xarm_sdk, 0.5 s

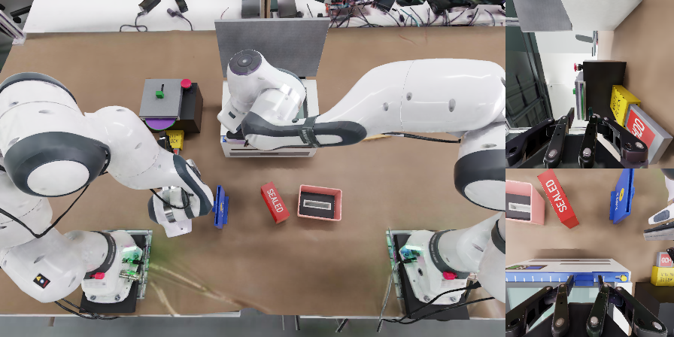R 365 59 162, 0 0 -100, 1 100 0, 52. L 388 368 113, 97 24 0, 0 0 -100, 31. Camera -14 35 938, 32 2 -95, 0 -100 -2
right.set_servo_cartesian([365.3, 59.0, 161.6, 179.9, 0.2, 179.2])
right.set_gripper_position(519)
left.set_servo_cartesian([388.2, 368.3, 112.5, -90.2, 0.3, -76.1])
left.set_gripper_position(307)

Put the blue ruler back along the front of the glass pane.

right.set_servo_cartesian([362.6, 79.4, 167.7, 180.1, 0.8, 179.9])
right.set_gripper_position(525)
left.set_servo_cartesian([388.0, 368.1, 112.6, -90.1, 0.3, -76.1])
left.set_gripper_position(301)
